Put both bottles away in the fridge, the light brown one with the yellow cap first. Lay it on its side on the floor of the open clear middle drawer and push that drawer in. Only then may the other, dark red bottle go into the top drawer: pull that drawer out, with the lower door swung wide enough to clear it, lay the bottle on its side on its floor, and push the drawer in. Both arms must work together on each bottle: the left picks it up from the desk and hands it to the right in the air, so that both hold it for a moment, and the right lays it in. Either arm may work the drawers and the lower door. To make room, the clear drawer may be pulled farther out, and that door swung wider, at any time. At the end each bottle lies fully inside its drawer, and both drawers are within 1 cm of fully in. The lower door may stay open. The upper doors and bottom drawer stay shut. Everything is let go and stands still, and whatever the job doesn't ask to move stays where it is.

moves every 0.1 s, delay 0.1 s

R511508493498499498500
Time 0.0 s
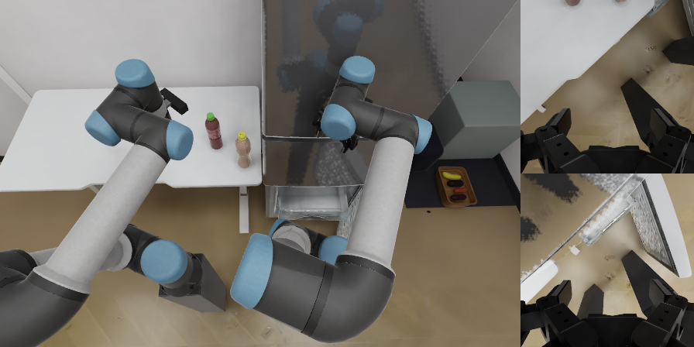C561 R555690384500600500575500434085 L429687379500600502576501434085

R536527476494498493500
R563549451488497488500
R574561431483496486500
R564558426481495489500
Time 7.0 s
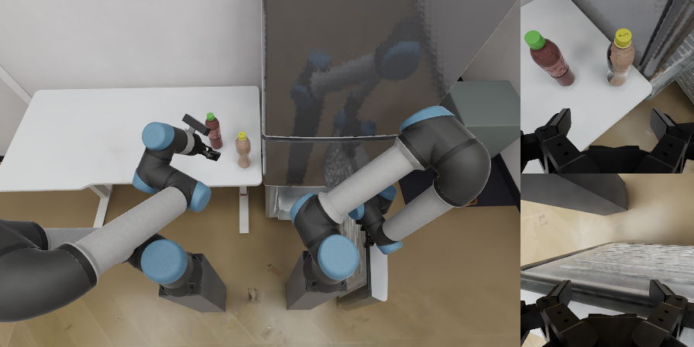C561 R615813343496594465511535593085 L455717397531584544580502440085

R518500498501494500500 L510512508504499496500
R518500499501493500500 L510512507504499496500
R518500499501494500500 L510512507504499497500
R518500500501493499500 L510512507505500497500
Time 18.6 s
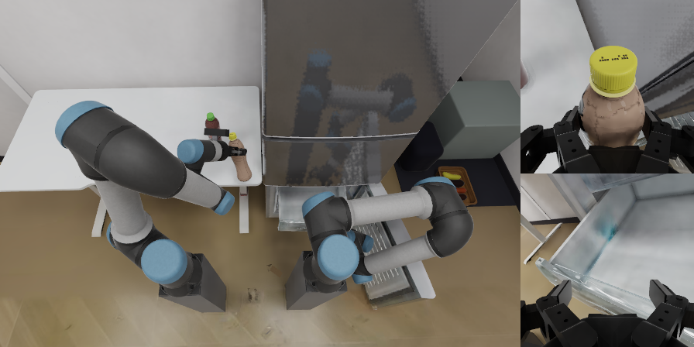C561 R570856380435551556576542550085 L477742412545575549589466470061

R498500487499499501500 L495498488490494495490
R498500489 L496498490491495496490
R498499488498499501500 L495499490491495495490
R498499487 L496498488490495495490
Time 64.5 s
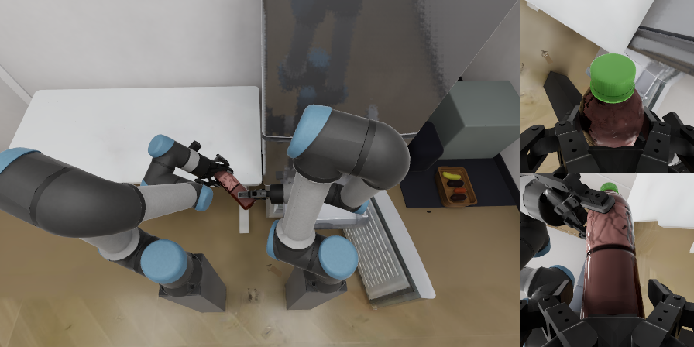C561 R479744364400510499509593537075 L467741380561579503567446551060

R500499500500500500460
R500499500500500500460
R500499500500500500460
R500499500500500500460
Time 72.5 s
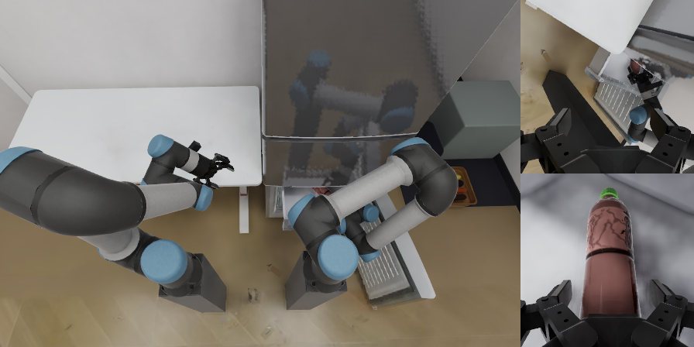C561 R590843406463574557579493561085 L468741380562578503566445551085

R513473474481512500500
R515458459473518500500
R514448445468523499500
R510442435466525497500
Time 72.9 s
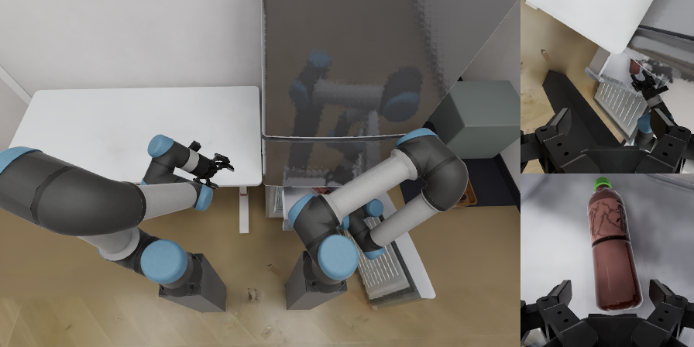C561 R593832395470585542588507548085 L468741380562578503566445551085

R505441429467526494500
R499445432471525493500
R496455442478521493500
R496471461486514495500
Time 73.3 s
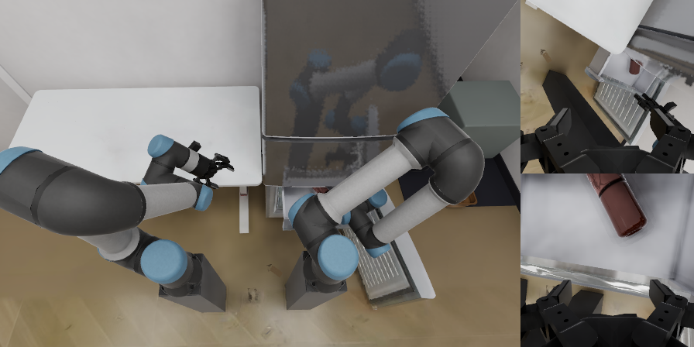C561 R593810369485598510599514509085 L468741380562578503566445551085

R498487481493506498500
R499497495
hold
hold
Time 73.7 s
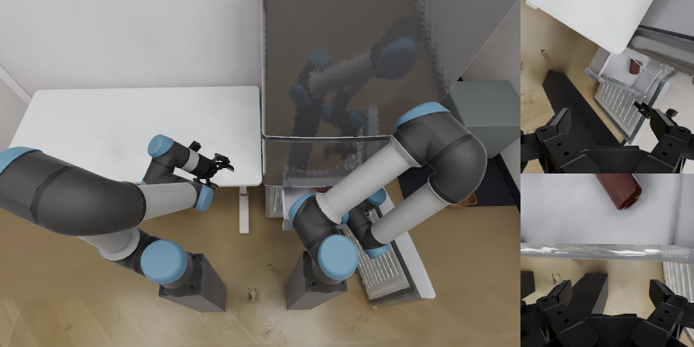C561 R593807364487599505599513504085 L468741380562578503566445551085

hold
R501505498504499503500
R502509495508499506500
R503513494511499508500
R502513494511499508500
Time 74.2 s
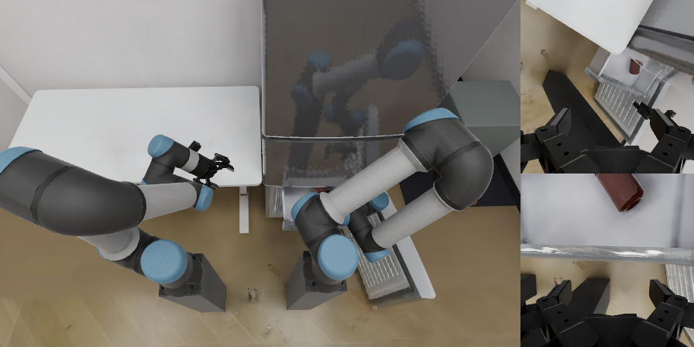C561 R593809363483598511598516505085 L468741380562578503566445551085

R502514494511499508500
R502514493511499509500
R503514494511499509500
R503514494512499509500
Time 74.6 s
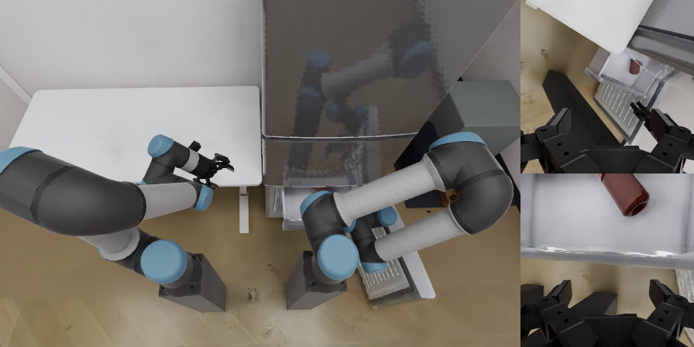C561 R594814361473593524596525509085 L468741380562578503566445551085

R503514495511499508500
R502514495511499507500
R502514496508499506500
R502515497507500505500
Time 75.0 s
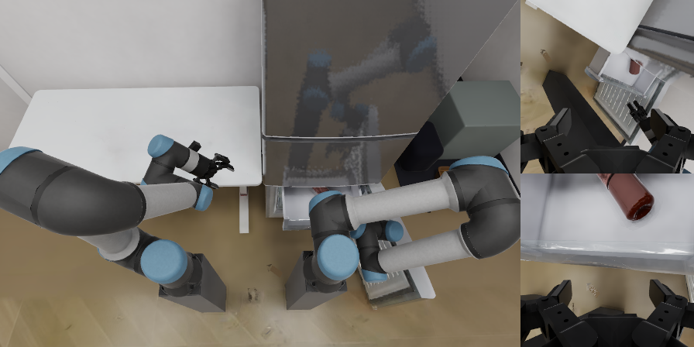C561 R595819359465586536594532515085 L468741380562578503566445551085

R501515500504500504500
R501516502503500502500
R500515504
R500516504
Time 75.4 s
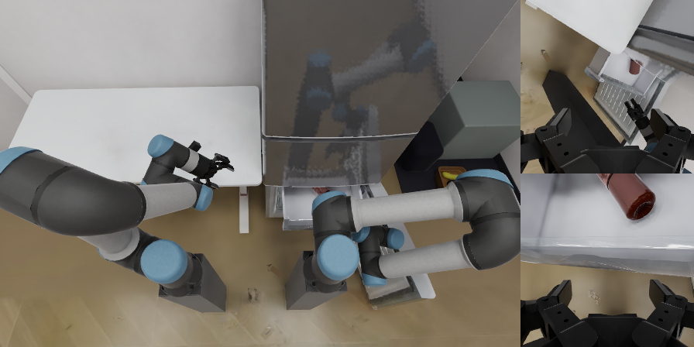C561 R595824359461583541592535517085 L468741380562578503566445551085

R499512507
R499508509
R499504512501500499500
R499503513502499498500
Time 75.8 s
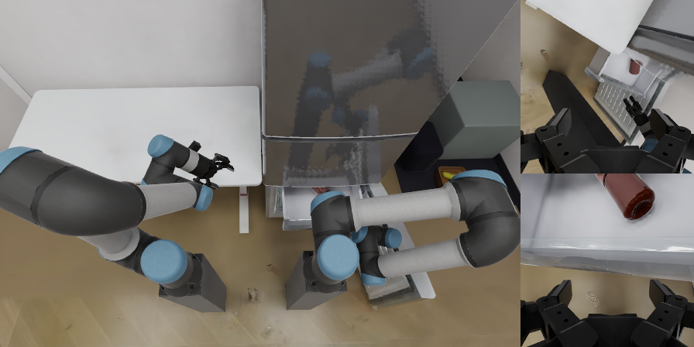C561 R595828361461583541592535517085 L468741380562578503566445551085

R499503515503499497500
R499503516504498495500
R499502511503499497500
R499502511503499496500
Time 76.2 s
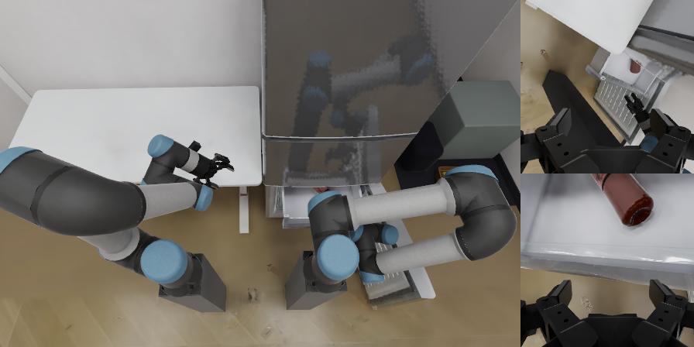C561 R595828366464583543593530519085 L468741380562578503566445551085

R499502513503499496500
R499503517504498494500
R499503518504498495500
R499503517504499496500
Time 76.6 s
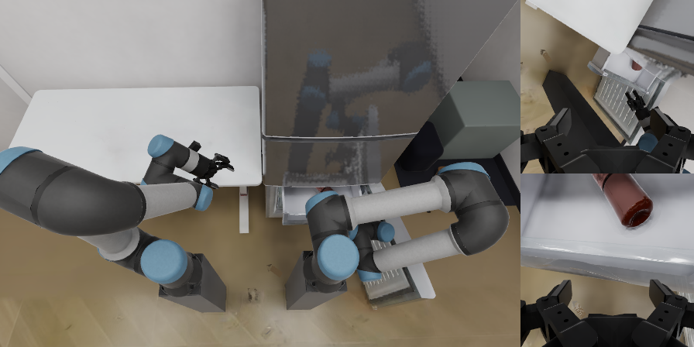C561 R595829371468583546595524522085 L468741380562578503566445551085

R499503518504499496500
R499503517504499496500
R499503518504499495500
R499503517504499495500
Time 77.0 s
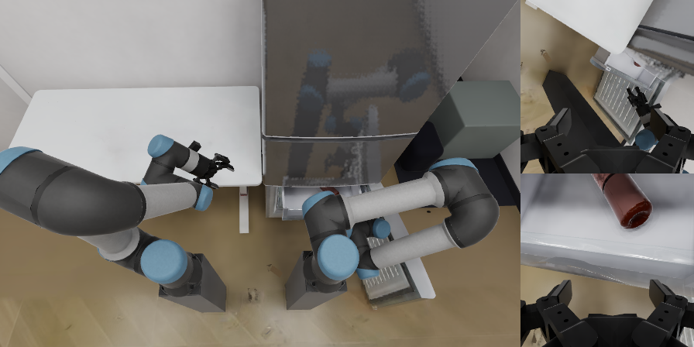C561 R595830377472583549595518524085 L468741380562578503566445551085

R499503517504499496500
R499502511503499498500
R499502512503500498500
R499502513503500497500
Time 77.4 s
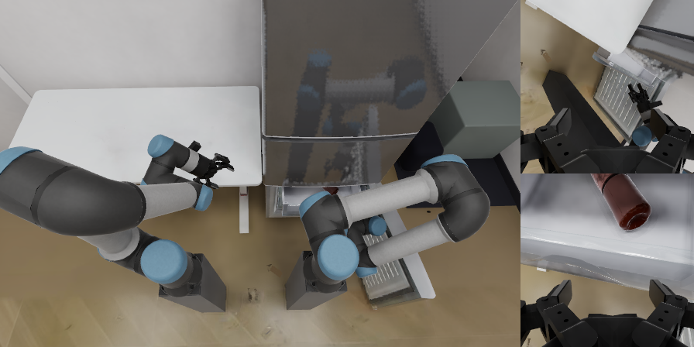C561 R595831382476582552596512526085 L468741380562578503566445551085

R499502512503500497500
R499501511503499498500
R499502513504499498500
R499502517505499497500
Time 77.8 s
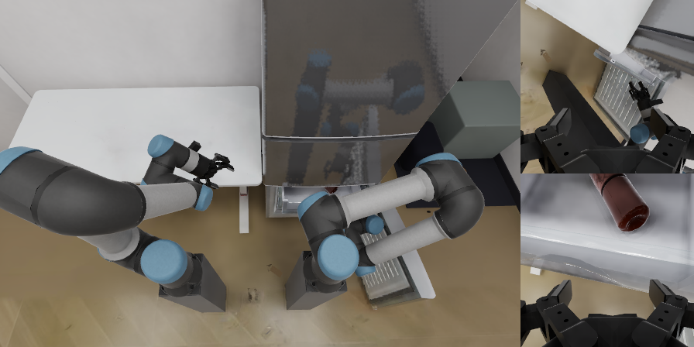C561 R595831386478581554596508526085 L468741380562578503566445551085

R499503518505499497500
R499502517505499497500
R499502518505499497500
R499501511503500498500
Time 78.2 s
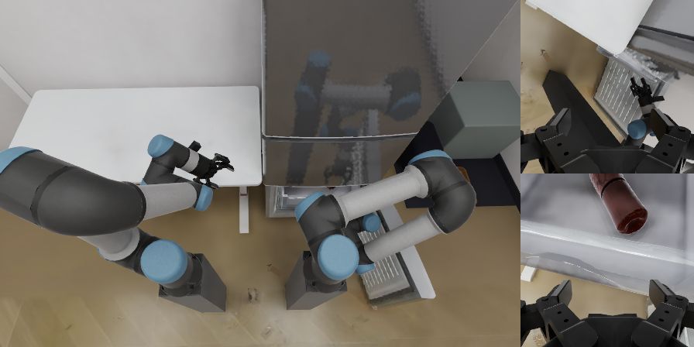C561 R595832392481579559596502528085 L468741380562578503566445551085

R499502512503499498500
R499502512504499498500
R498502517506499498500
R498502517506499498500
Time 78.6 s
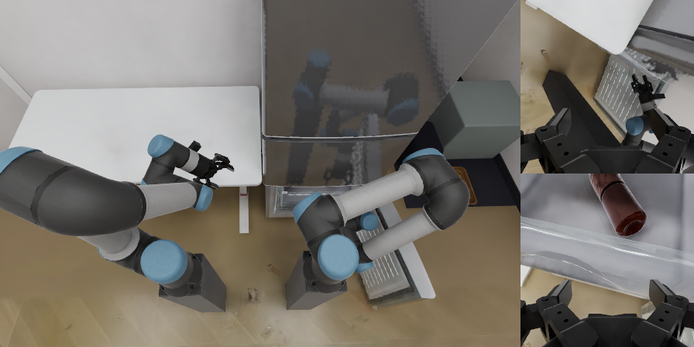C561 R595832397483576562596498529085 L468741380562578503566445551085

R498502512504499499500
R499502511504499499500
R499501512505499499500
R499502517507498498500
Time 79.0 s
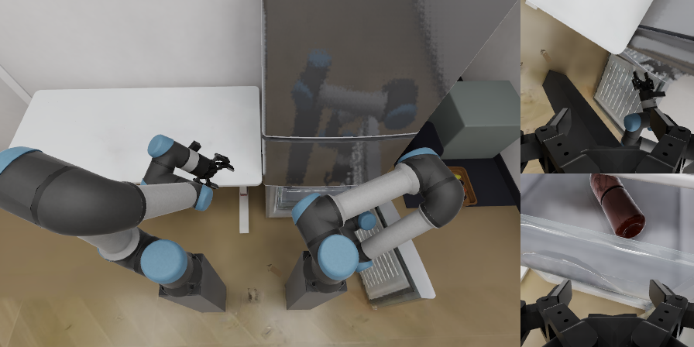C561 R595833401484573566595495529085 L468741380562578503566445551085

R498502518507498498500
R498502518508498499500
R498501517508498499500
R498501517508498499500
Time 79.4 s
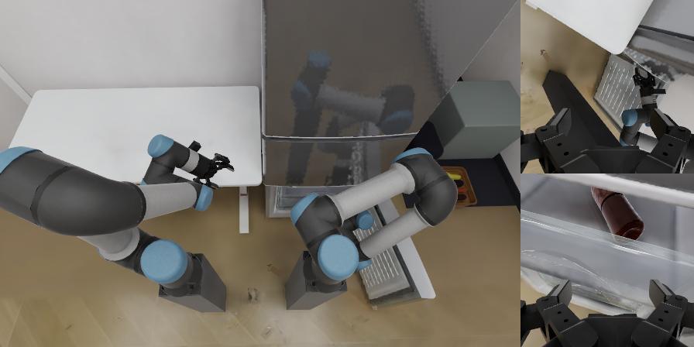C561 R596833407484567572595490531085 L468741380562578503566445551085

R498501517508497499500
R498502511505498500500
R498501511506498501500
R498501512506498501500
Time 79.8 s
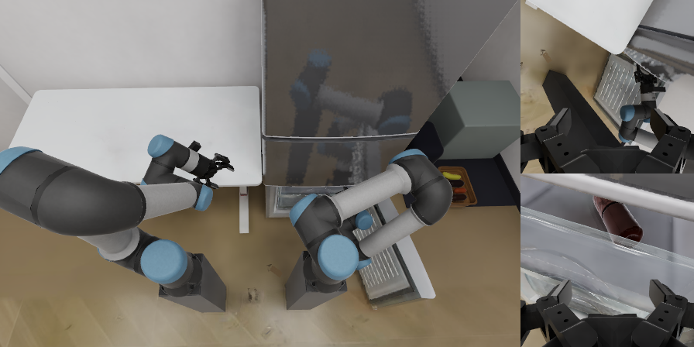C561 R596833412483561577594486532085 L468741380562578503566445551085

R498501511506498500500
R498501510505498500500
R498501509506498501500
R498501511507497501500
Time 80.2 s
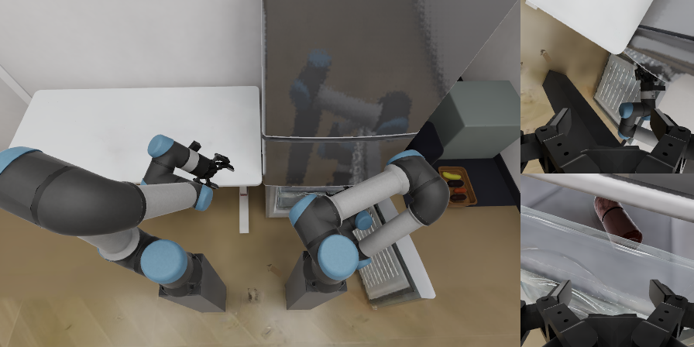C561 R596833416481556581593483533085 L468741380562578503566445551085

R498501510506497501500
R498501509505497501500
R498501509505497502500
R498501508505498502500
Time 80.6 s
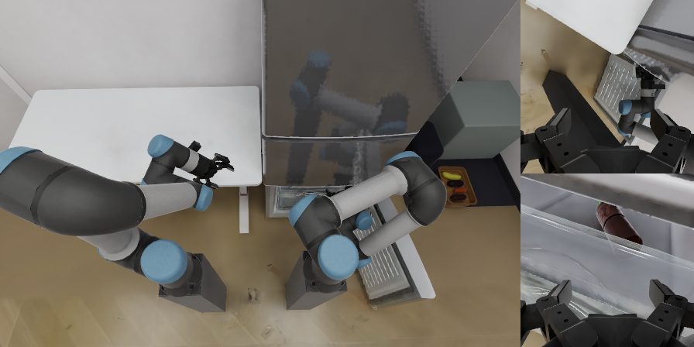C561 R595834420478550584592482535085 L468741380562578503566445551085

R498501505503498501500
R498501504503498501500
R498500504503498501500
R499500506504498501500
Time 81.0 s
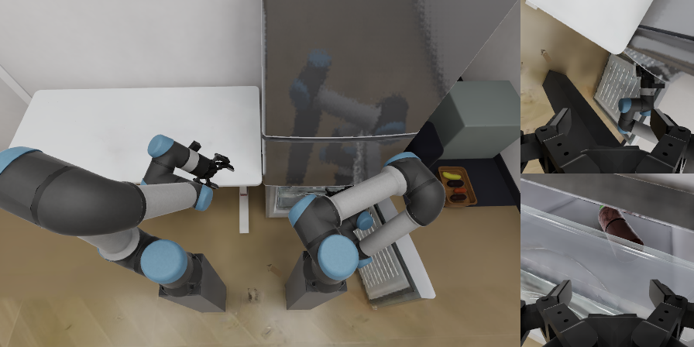C561 R595834422475545586591481536085 L468741380562578503566445551085

R499500505503498501500
R499501505503498501500
R498501504503499501500
R498501504503499501500
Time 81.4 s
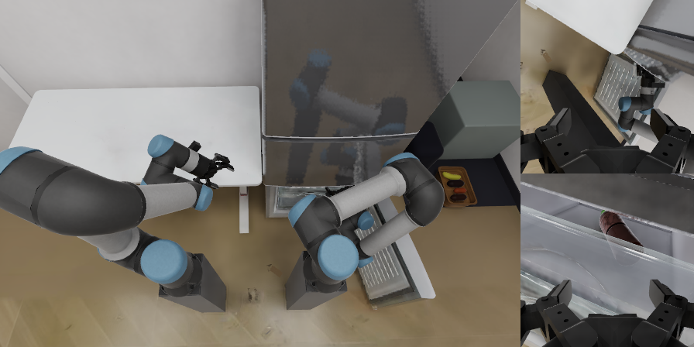C561 R595834424473541587591480538085 L468741380562578503566445551085

R498500502
R498500502501499501500
R498500502501499501500
R499501503502498501500
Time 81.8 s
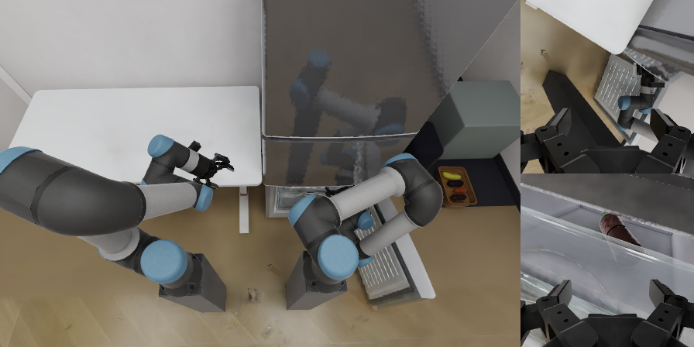C561 R595833425472540587591480538085 L468741380562578503566445551085

R499501503502498501500
R499501503502498501500
R498500503502499501500
R498500503502499501500
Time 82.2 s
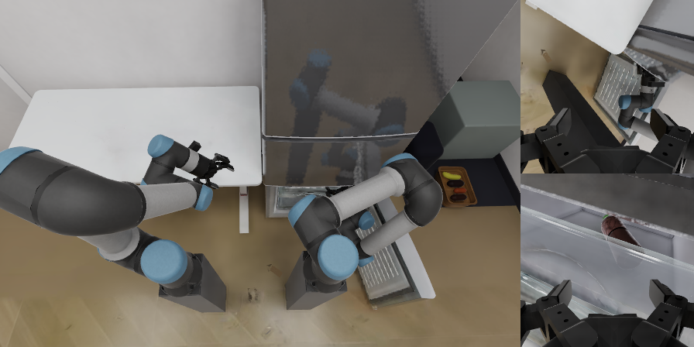C561 R595833426470537588590480539085 L468741380562578503566445551085

R498501503502499501500
R499501502502498502500
R499501502502498502500
R499500501
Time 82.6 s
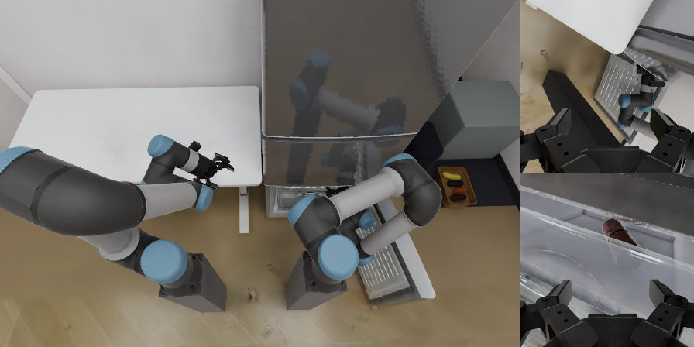C561 R595833427468535588590481540085 L468741380562578503566445551085

R499500501
hold
hold
R501502496497502499500
R504505484489505498500
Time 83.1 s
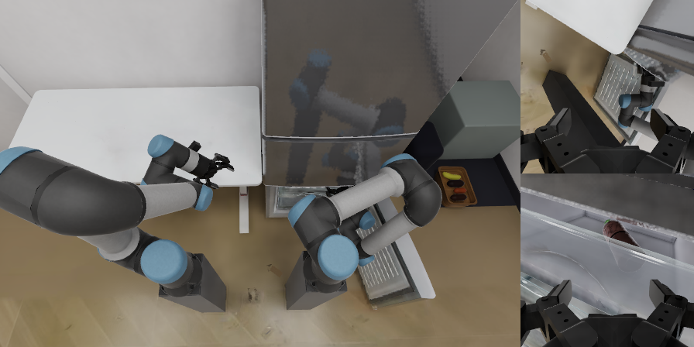C561 R595833427468534588590481540085 L468741380562578503566445551085

R507508466479510497500
R507506449471512497500
R504503438468512497500
R500497439471509498500
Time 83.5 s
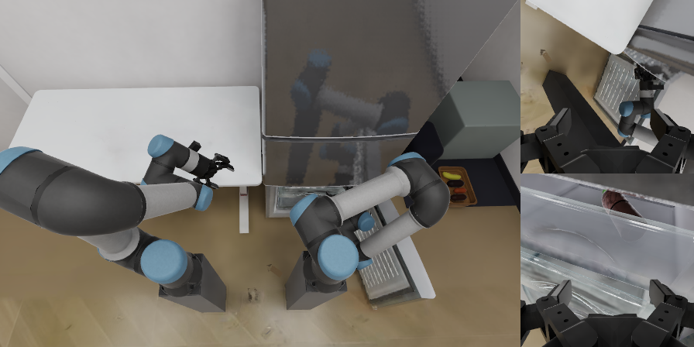C561 R596836414478557579593489534085 L468741380562578503566445551085

R498496455480506498500
R499496478490503499500
R501499495
R502499500
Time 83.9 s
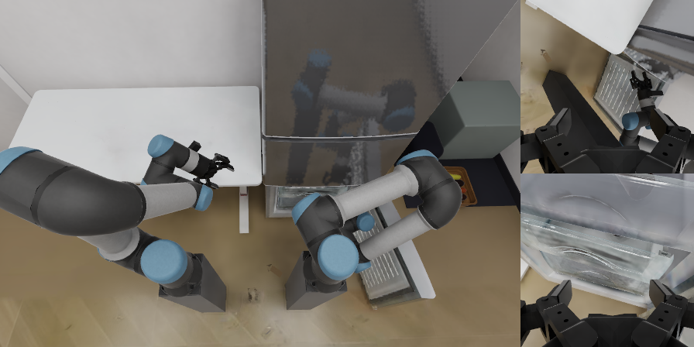C561 R595835400484574565596496529085 L468741380562578503566445551085

hold
hold
hold
hold
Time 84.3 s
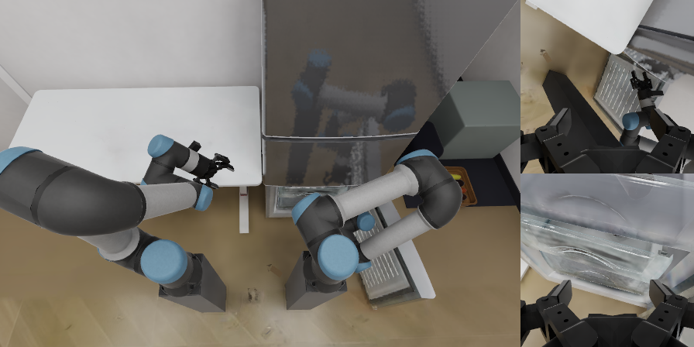C561 R595835400484574565596496529085 L468741380562578503566445551085

hold
hold
hold
hold
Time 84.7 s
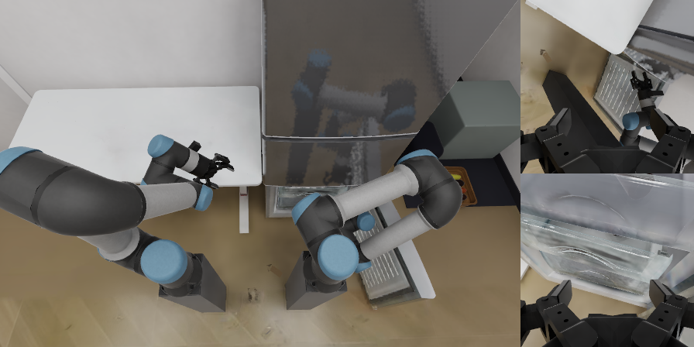C561 R595835400484574565596496529085 L468741380562578503566445551085

hold
hold
hold
hold
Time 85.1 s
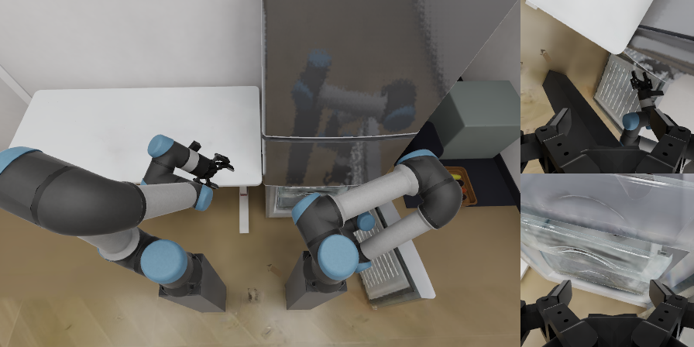C561 R595835400484574565596496529085 L468741380562578503566445551085

done
